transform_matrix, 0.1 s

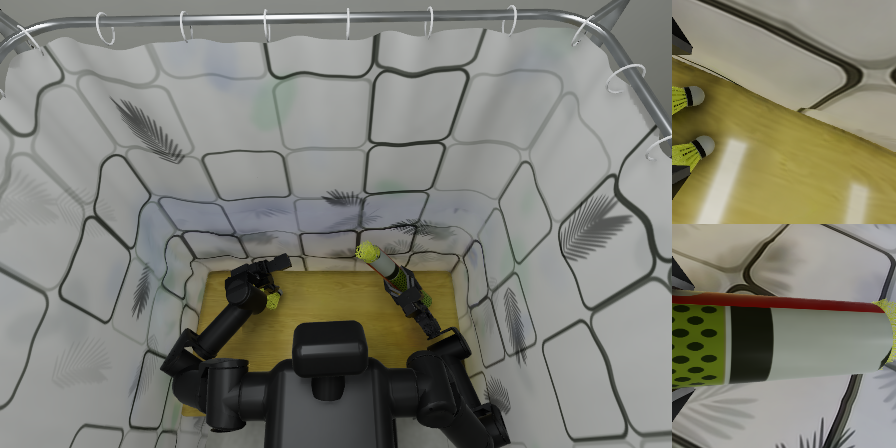R 419 -224 216, 88 48 6, 39 -78 49, 66. L 452 213 139, 33 -21 -92, -90 -35 -24, 80. Camera -120 -19 1436, 52 0 -85, -2 -100 -1
right matrix: -0.277 0.393 0.877 0.419 0.404 -0.780 0.478 -0.224 0.872 0.487 0.057 0.216; gripper: 0.066
left matrix: 0.271 -0.903 0.333 0.452 -0.911 -0.353 -0.215 0.213 0.311 -0.245 -0.918 0.139; gripper: 0.080

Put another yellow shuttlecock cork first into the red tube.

right gripper: 0.024
left matrix: 0.380 -0.872 0.310 0.453 -0.871 -0.450 -0.198 0.240 0.312 -0.195 -0.930 0.118
